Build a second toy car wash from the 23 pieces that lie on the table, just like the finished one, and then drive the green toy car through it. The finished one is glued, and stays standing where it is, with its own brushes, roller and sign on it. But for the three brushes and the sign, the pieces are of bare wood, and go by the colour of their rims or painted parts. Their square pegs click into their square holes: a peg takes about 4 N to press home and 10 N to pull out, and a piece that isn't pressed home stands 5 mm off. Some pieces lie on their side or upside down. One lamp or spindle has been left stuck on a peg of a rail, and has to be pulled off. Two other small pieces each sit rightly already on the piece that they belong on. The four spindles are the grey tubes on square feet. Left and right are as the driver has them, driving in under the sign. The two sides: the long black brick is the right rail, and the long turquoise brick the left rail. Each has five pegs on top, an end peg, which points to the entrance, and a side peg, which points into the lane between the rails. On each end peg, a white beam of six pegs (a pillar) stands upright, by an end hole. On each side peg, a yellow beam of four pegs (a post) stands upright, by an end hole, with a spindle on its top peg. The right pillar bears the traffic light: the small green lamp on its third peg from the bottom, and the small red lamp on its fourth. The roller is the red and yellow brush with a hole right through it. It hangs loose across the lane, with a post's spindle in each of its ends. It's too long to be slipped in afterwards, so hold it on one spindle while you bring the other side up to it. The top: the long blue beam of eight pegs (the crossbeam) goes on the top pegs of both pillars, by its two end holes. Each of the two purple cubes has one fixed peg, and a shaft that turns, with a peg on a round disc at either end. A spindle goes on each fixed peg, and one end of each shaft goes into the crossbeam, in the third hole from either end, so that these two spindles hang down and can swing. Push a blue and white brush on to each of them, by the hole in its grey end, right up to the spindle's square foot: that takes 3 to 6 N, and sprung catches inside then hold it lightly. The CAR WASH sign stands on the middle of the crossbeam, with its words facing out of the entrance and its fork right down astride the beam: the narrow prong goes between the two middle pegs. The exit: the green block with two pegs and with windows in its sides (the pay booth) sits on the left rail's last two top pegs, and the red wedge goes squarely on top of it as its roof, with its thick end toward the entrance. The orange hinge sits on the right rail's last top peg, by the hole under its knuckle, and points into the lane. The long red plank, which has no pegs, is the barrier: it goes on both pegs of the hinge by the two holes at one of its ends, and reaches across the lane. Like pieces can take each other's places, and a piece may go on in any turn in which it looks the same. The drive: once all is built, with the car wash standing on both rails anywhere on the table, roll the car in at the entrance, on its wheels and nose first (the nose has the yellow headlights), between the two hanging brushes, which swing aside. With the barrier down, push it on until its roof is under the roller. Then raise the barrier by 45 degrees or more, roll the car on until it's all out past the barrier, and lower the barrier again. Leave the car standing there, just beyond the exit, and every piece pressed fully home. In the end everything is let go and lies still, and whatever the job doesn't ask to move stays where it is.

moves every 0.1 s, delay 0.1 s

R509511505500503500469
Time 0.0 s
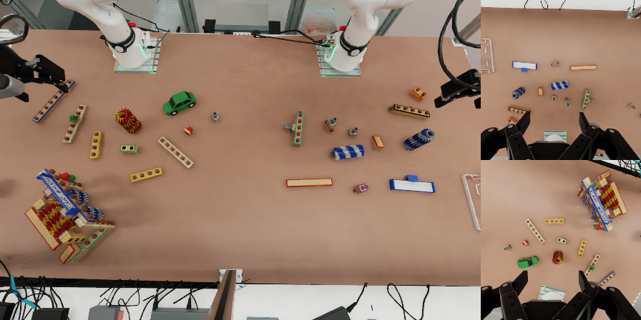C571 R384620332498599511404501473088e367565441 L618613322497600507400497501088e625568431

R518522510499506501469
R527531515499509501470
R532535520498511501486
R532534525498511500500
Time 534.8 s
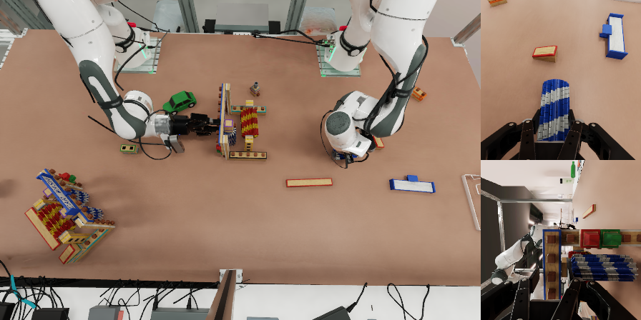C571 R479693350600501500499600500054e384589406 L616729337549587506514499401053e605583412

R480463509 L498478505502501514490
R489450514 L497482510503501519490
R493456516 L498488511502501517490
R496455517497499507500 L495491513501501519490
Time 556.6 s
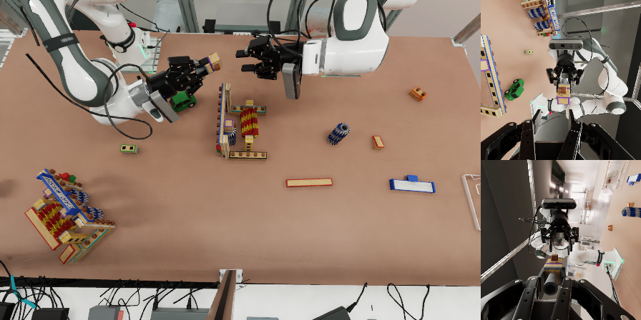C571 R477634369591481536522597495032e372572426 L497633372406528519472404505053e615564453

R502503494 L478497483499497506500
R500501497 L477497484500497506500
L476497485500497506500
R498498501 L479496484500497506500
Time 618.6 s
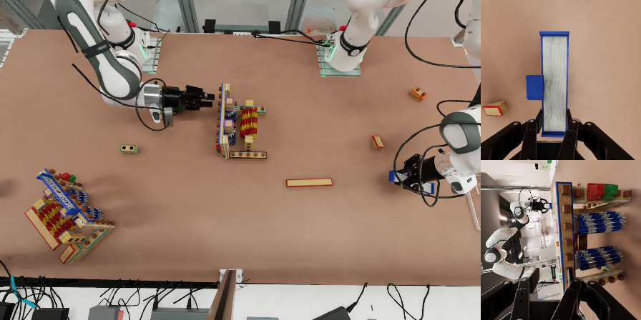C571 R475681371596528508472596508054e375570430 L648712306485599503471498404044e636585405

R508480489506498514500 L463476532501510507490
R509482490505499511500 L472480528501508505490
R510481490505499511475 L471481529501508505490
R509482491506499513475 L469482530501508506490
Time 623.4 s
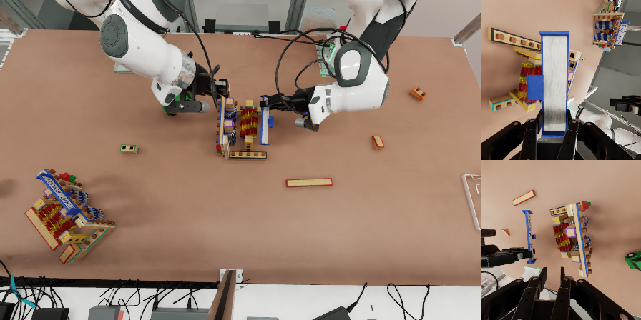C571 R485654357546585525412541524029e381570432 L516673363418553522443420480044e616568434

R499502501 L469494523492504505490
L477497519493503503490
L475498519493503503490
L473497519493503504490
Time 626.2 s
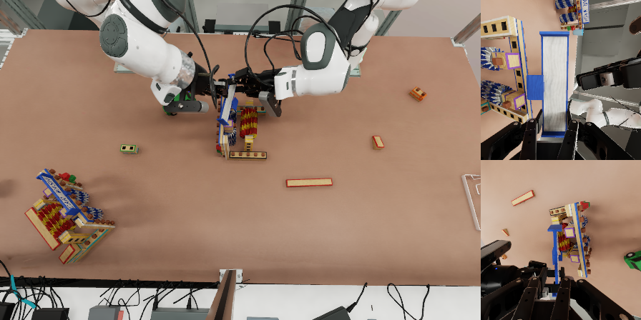C571 R485654358546585525412541524029e381570433 L490663373411541522459409500044e611569434

L502501500
L502501501
hold
hold
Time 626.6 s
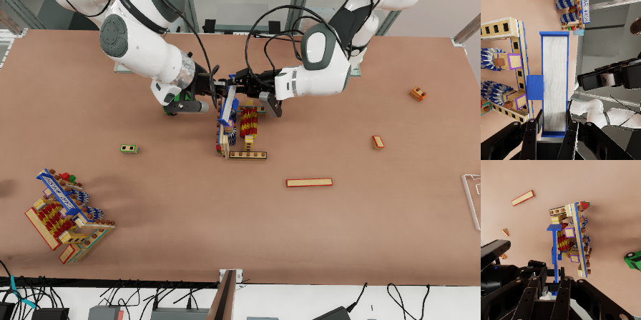C571 R485654358546585525412541524029e381570433 L491663373412541522458409501044e611569434

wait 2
R503508502501499499500
R506514503
R507514503
R509515503
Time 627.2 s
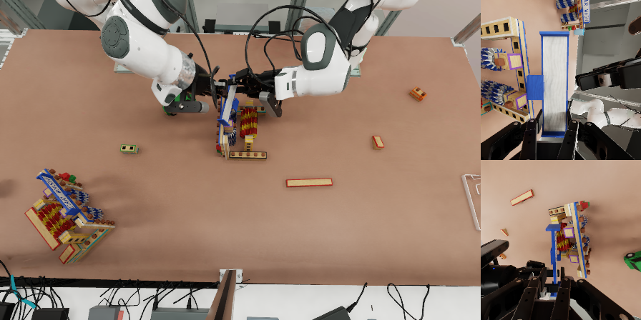C571 R485656358546585525412541523029e381570433 L491664373412541522458409501044e611569434

R510514502
R511513502501499498500
R510511501
R510509502
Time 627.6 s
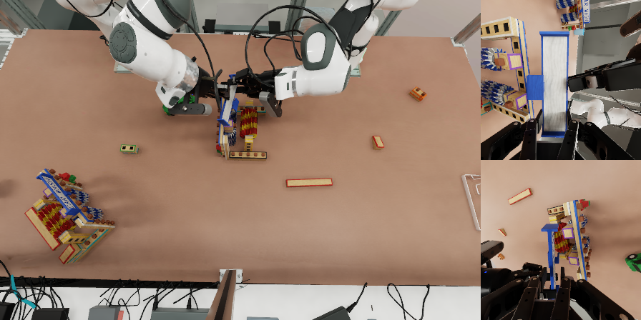C571 R486660359546585525412541523029e382571432 L491664373412541522458409501044e611569434

R510509502
R510507502
R510507502
R510508502
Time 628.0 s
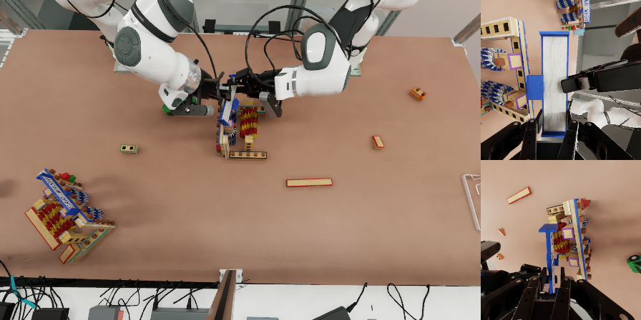C571 R487662360546585525412541523029e382571431 L491664373412541522458409501044e611569434

R509506501
R508505501
R508503500
R507502500
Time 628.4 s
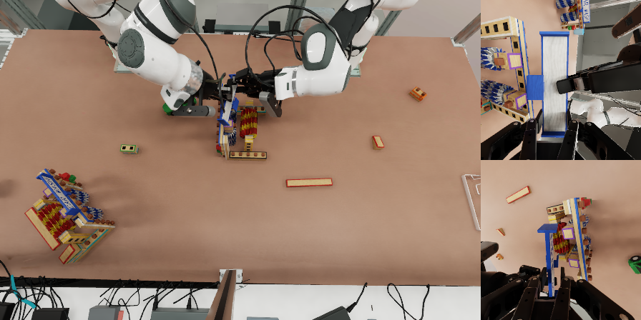C571 R488663360546585525412541523029e382571431 L491663373412541523458409501044e611569434

R507501500
R507501500
R506501500
R505501499
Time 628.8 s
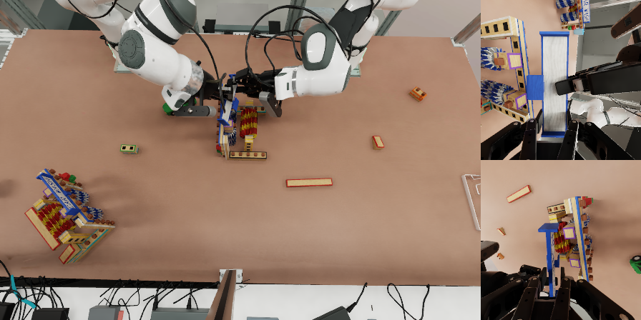C571 R489664360547585526412542523029e383571430 L491663373412541523458409501044e611569434

R503500498
R501499497
R501498497
R500497498
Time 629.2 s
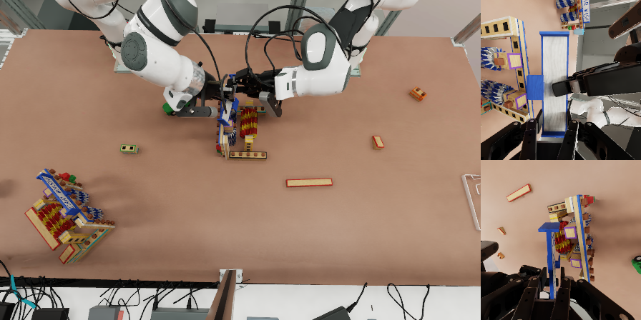C571 R489664360547584526412542523029e383572430 L491663373412541523458409501044e611569434

R500498499
hold
hold
hold
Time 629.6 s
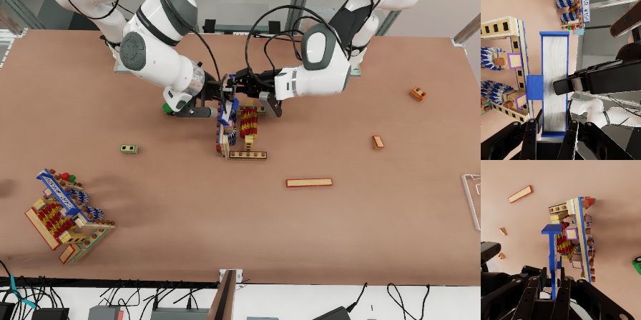C571 R490664360547584526412542523029e383572430 L491663373412541523458409501044e611569434

hold
hold
hold
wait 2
R500500500500500501472
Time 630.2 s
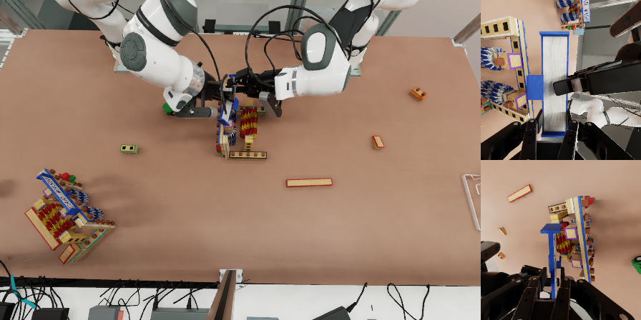C571 R490664360547584526412542523029e383572430 L491663373412541523458409501044e611569434

R500500500500500501472
R500500500500500501472
R500501500500500501489
R500501500500500501493
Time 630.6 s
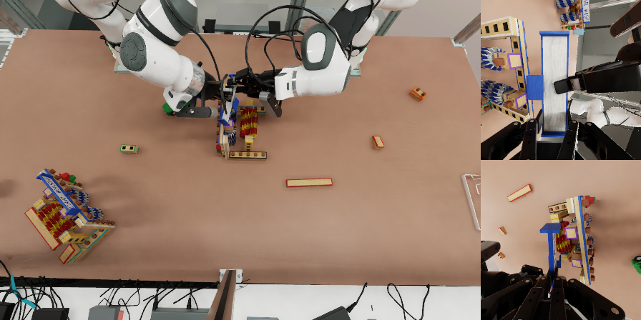C571 R490663360547584526412542523007e383572429 L491663373412541523458409501044e611569434

R500501500500500501493
R500501500500500501493
hold
hold
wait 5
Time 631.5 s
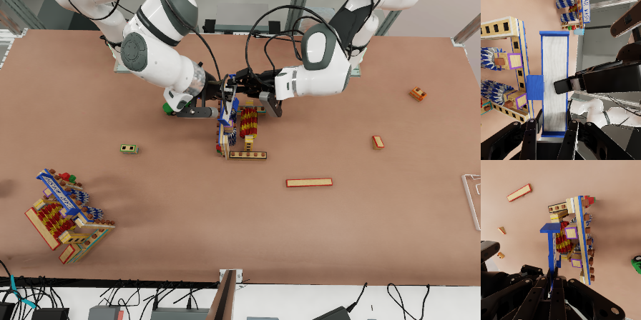C571 R490663360546585526412541523007e383572429 L491663373412541522458409501044e611569434

hold
hold
L499500500500500500518
L499500500500500500518
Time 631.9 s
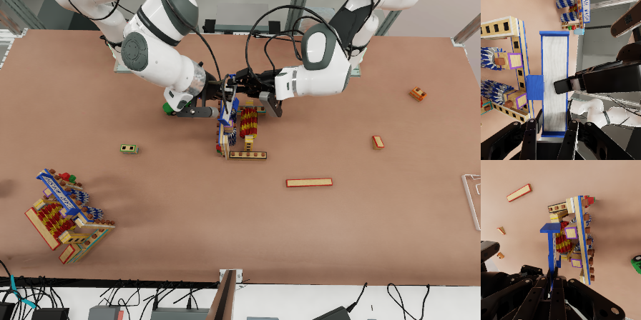C571 R490663360546585526412541523007e383572429 L491663373412541523458409501044e611569434

L499500500500500500518
L499500500500500500514
hold
R499498499
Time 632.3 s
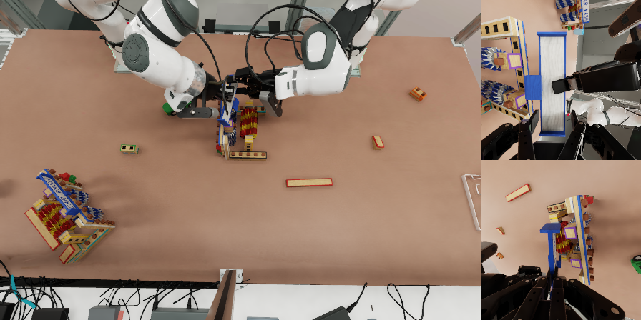C571 R490664360546585527412541523007e383572429 L491663373412541522458409501062e611569435

R499497499
R499498499
R499498499
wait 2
L505499498
L509497497
L513495496
L515494496
L515494497
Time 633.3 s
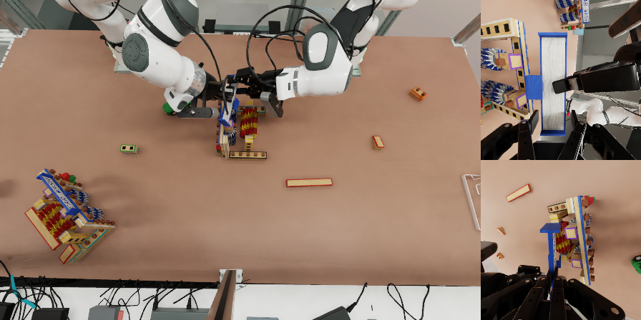C571 R490664360546585526412541523007e383572429 L492663373412541523458409500062e611568435

L515494498
L514494499
L514494499
L513495500
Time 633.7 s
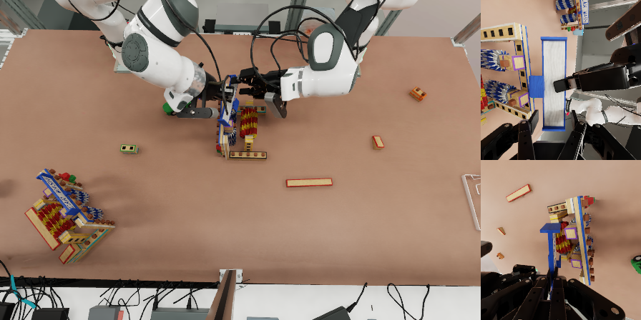C571 R490664360546585526412541523007e383572429 L495661372412541523458409500062e612568436

L511496500
L509497500
L507497501
L506498500
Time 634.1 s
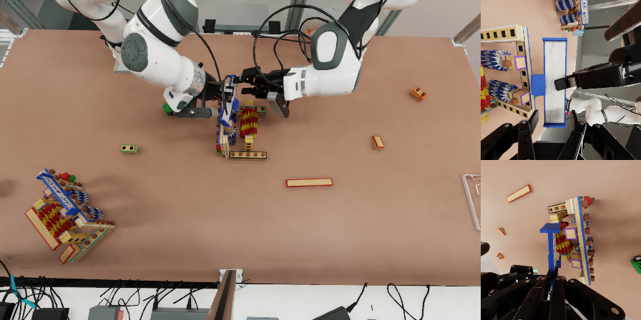C571 R490664360546585526412541523007e383572429 L496661372412541523458409500062e613567437

L506498500
L505498500
L504498500
L502499501
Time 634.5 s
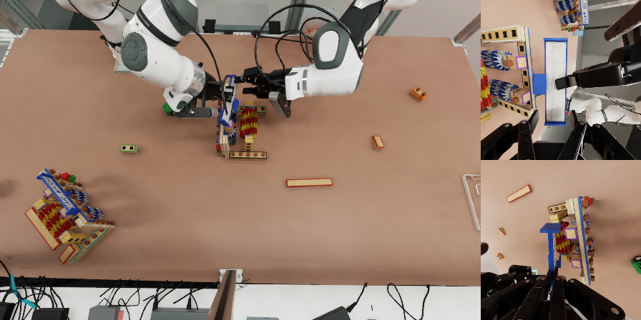C571 R490663360546585526412541523007e383572429 L497660372412541523458409501062e613567438

hold
hold
hold
hold
